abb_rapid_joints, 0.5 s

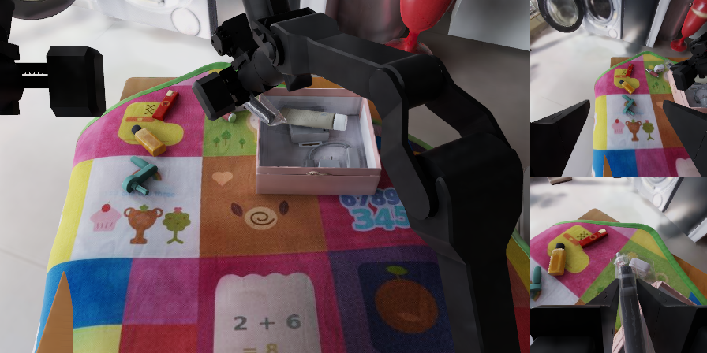R joints 22 130 109 -26 -7 -11, 551 12 115, 58 37 -72, 57 -82 4, 16. L joints -1 71 73 -44 1 1, 355 219 279, 75 -4 -66, -5 -100 0, 86. Camera -18 -5 572, 63 -3 -78, -5 -100 0
T_ROB_R: MoveAbsJ [21.9,130.0,108.8,-25.9,-7.4,-11.3], vmax, fine, tool0;
T_ROB_R: g_MoveTo 16.3;
T_ROB_L: MoveAbsJ [-1.4,71.0,73.0,-43.5,0.9,0.7], vmax, fine, tool0;
T_ROB_L: g_MoveTo 86.0;

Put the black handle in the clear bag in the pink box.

T_ROB_R: MoveAbsJ [19.8,118.8,88.1,-14.3,-1.8,18.2], vmax, fine, tool0;
T_ROB_R: g_MoveTo 0.0;
